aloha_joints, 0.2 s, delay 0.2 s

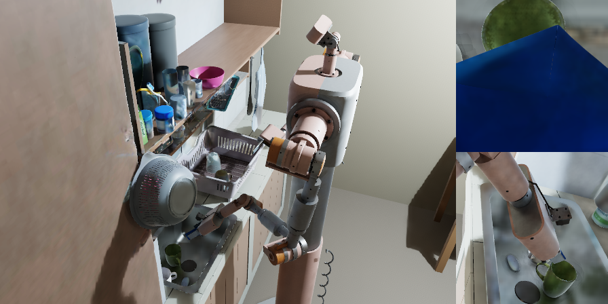R joints 95 -49 -132 -113 100 29 -92, 234 -83 458, 28 93 -23, 92 -19 34, 78. L joints 82 92 130 72 -140 57 -58, 433 205 203, 70 18 -69, 9 -98 -17, 63. Camera -158 1287 1452, 31 -77 -56, -93 -37 0
[1.436, 1.598, 2.275, 1.256, -2.439, 0.988, -1.018, 0.81, 1.656, -0.864, -2.312, -1.967, 1.737, 0.504, -1.598, 0.99]

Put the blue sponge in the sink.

[1.299, 1.711, 2.062, 0.943, -2.889, 0.801, -0.489, 0.44, 1.655, -0.866, -2.314, -1.960, 1.747, 0.503, -1.616, 1.00]
